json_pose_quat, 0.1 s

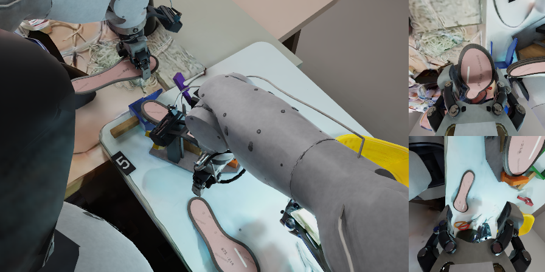R 373 -33 213, 8 11 -99, 99 -9 7, 103. L 556 286 158, 6 2 -100, -45 -89 -5, 80. Camera 16 -229 986, 46 28 -84, 52 -85 0
{"right": {"position": [0.373, -0.033, 0.213], "rotation": [0.016, -0.736, -0.674, -0.067], "gripper": 0.103}, "left": {"position": [0.556, 0.286, 0.158], "rotation": [0.017, -0.972, 0.233, -0.029], "gripper": 0.080}}

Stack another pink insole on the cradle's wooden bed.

{"right": {"position": [0.325, -0.066, 0.177], "rotation": [0.007, -0.765, -0.642, -0.044]}, "left": {"position": [0.564, 0.241, 0.205], "rotation": [0.014, -0.945, 0.325, -0.031], "gripper": 0.039}}
